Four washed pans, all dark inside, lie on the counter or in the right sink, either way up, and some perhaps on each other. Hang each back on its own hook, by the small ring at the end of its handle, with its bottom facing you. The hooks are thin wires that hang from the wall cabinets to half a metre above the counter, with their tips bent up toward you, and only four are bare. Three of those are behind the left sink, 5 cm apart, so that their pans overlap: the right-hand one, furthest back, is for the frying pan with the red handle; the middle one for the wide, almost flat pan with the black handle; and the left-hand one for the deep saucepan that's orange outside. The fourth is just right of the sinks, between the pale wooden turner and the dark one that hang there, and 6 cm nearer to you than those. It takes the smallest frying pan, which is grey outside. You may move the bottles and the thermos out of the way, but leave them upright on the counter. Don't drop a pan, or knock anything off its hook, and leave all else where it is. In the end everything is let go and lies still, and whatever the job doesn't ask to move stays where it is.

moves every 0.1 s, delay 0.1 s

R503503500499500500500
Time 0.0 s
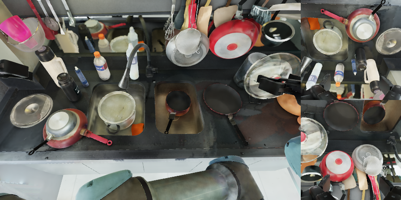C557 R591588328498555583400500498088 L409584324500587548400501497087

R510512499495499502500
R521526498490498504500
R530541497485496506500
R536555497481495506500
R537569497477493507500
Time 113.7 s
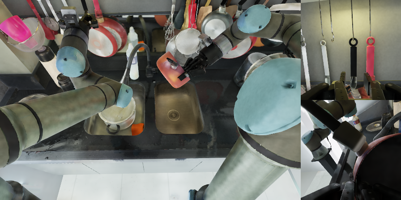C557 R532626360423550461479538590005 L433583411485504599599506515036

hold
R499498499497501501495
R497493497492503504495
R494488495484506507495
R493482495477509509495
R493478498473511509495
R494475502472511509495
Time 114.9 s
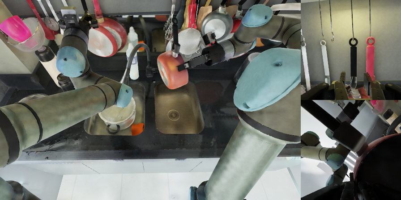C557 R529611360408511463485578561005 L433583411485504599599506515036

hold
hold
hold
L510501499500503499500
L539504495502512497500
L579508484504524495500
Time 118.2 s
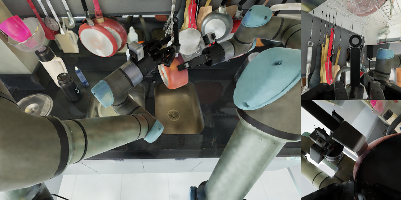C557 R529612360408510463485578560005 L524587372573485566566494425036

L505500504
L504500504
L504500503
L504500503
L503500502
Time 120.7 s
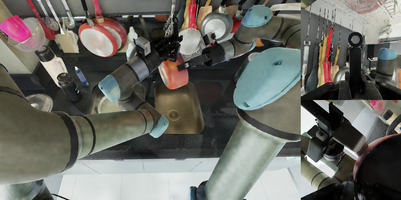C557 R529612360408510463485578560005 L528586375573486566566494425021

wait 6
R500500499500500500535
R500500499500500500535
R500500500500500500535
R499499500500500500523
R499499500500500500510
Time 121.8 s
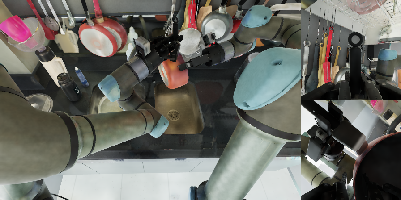C557 R529612360408510463485578560040 L528586375573485566566494425021

hold
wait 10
R517498506
R548495514
R562494517
R541497510
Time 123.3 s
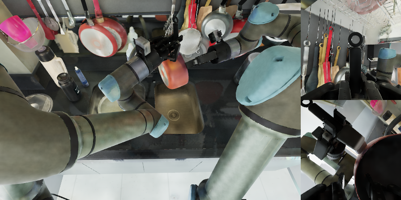C557 R538610363408510463485578560040 L528586375573485566566494425021

R513500503
hold
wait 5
L495495500
L480483498499496501490
L460467495498492503490
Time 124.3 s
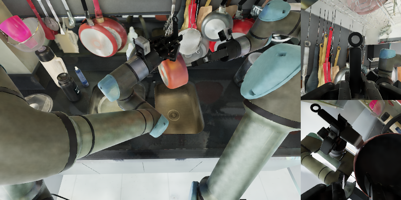C557 R545610364408510463485578560040 L527585375573486567567494426021

L440456489497489505490
L426452484497488506490
L418457477497486506490
L417466472497486507490
L424477471497488506490
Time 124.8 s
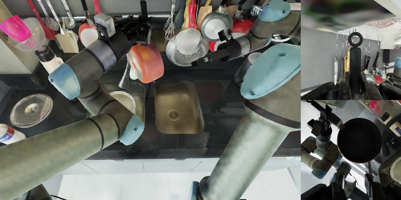C557 R545610364408510463485578560040 L497566369560494579579497439021

L438486475498491505490
L461494483499494503490
L482499492499497502490
L496501498
hold
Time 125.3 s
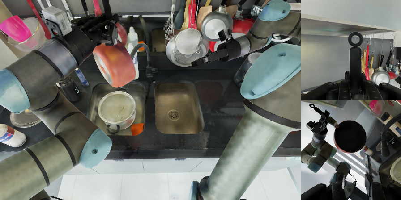C557 R545610364408510463485578560040 L476560360551500586586500449021

hold
hold
L496502510500497500490
L481504536499491500490
L457509570497482499490
L430517597496475499490
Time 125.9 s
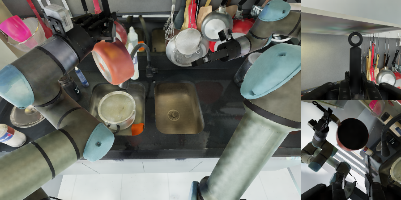C557 R545610364408510463485578560040 L472561368545501589589500455021

L407528609495470499490
L389537607495469499490
L425527565497480499490
L425528552498483499490
L428528543498484499490
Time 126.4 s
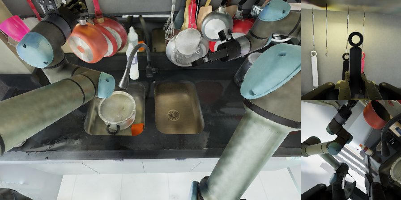C557 R545610364408510463485578560040 L432573410505506600600496495021

L425530543498484499490
L467515517499493500490
L492504504
hold
hold
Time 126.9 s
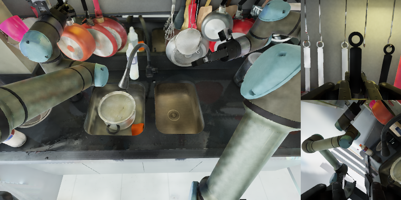C557 R545610364408510463485578560040 L413580420491508599600496509021

hold
L505501503
L509502506500501499490
L511504509
L510505509
L510504508499501499490
L506502504
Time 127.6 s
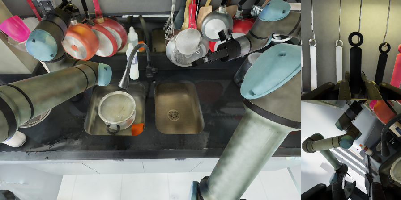C557 R545610364408510463485578560040 L417581423492508599600495508021

L502502505
L500502507
L500503509
L499503508
L499503507
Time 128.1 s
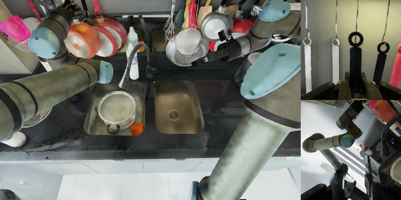C557 R545610364408510463485578560040 L418582426493509599600494507021

L499502507
L500502506
L500502505
L500503505
L499502504
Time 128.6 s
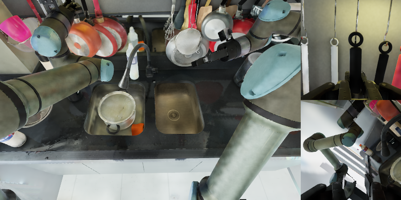C557 R545610364408510463485578560040 L418582428493509599600494507021

L499502504
L499502503
L499502504
L499502503
L499502503
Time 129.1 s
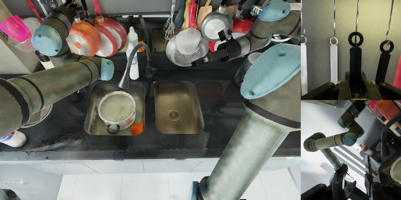C557 R545610364408510463485578560040 L418583430493509599600494507021

L499502503
L499502503
L499503502
L500504501
L500503501
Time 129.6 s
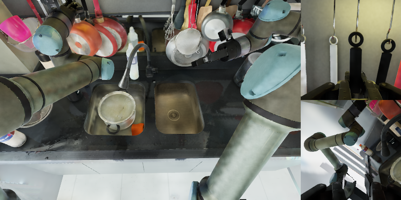C557 R545610364408510463485578560040 L418583431493509599600494507021

L500504500
L500505500
L500505500
L500504500
L500503500
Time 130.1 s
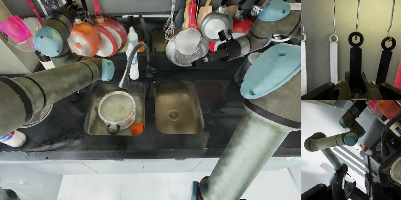C557 R545610364408510463485578560040 L418584431493509599600494507021

L500502500
hold
hold
L500501500500500501519
L500501500500500501519
L500501500500500500519
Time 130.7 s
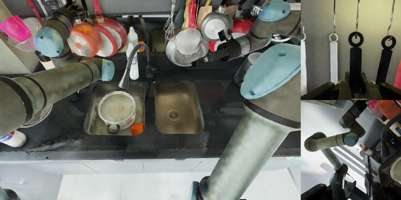C557 R545610364408510463485578560040 L418585430493509599600495507026

L500501500500500500509
hold
hold
hold
hold
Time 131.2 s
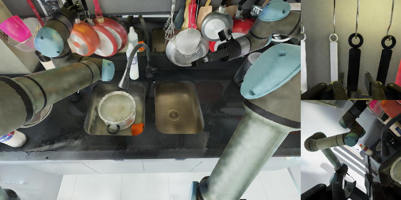C557 R545610364408510463485578560040 L418585430493508599600495507040

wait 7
L501499492
L504495470
L507490443
L506489426
L503493428
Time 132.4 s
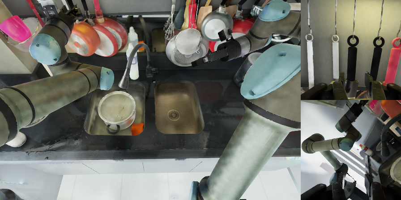C557 R545610364408510463485578560040 L420584417493509599600495507040

L500496448
L500497476
L500498494
hold
hold
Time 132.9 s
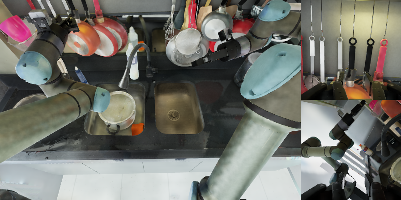C557 R545610364408510463485578560040 L420583401493509599600495507040

hold
hold
hold
hold
hold
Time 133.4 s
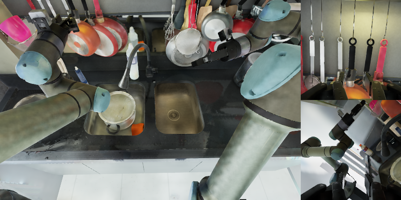C557 R545610364408510463485578560040 L420583401493509599600495507040

hold
hold
hold
hold
hold
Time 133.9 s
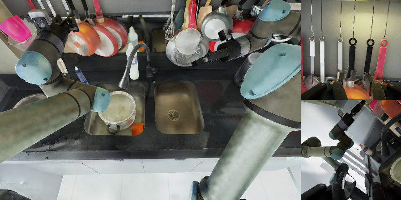C557 R545610364408510463485578560040 L420582401493508599600495507040

done
